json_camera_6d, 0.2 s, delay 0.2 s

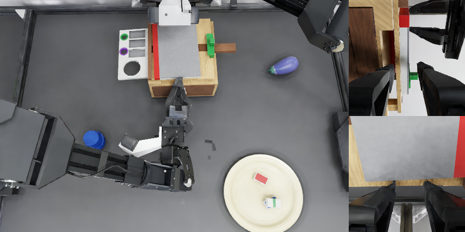R 2 -232 661, 0 30 95, -100 -1 0, 29. L 8 -67 622, -1 -96 30, -2 -30 -96, 25. Camera 679, -1 -30 -95
{"right": {"position": [0.002, -0.232, 0.661], "rotation": [-0.010, 0.953, -0.302, -1.000, -0.011, 0.000], "gripper": 0.029}, "left": {"position": [0.008, -0.067, 0.622], "rotation": [-1.000, 0.019, 0.014, -0.019, -0.295, -0.955], "gripper": 0.025}}

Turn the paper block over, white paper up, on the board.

{"right": {"position": [0.003, -0.214, 0.657], "rotation": [-0.004, 0.951, -0.308, -0.998, 0.013, 0.054], "gripper": 0.030}, "left": {"position": [0.008, -0.067, 0.622], "rotation": [-1.000, 0.018, 0.014, -0.019, -0.296, -0.955], "gripper": 0.024}}
